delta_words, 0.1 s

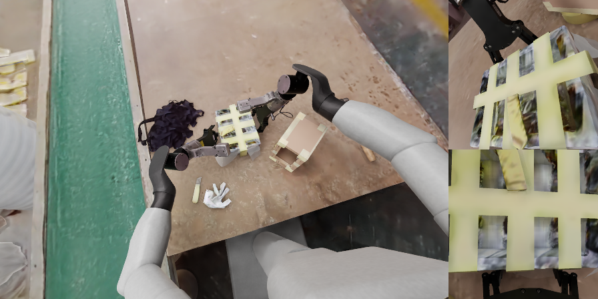R 104 734 391, -37 93 -2, -23 -7 97, 71. L -64 737 338, 52 58 63, 20 63 -75, 0. Camera 778, -4 94 34, 100 5 0

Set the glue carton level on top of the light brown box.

R left 19 up 21 near 6 ccw 2 tipleft 2 L right 20 up 22 tipaway 1 cw 2 tipright 2 open 1
